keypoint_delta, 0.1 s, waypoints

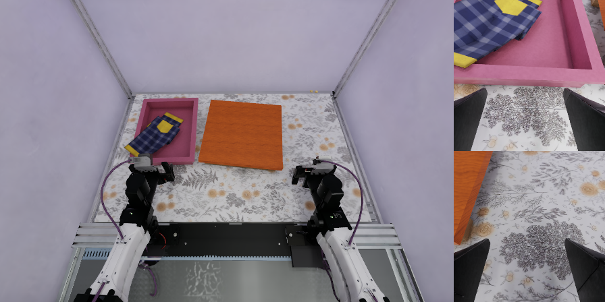R 318 757 357, 1 27 96, 100 -4 0, 90. L -282 752 372, 0 23 97, 100 -10 2, 91. Camera 846, -1 86 51, 100 1 0

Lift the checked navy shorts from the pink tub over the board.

L501487504494511501495517492
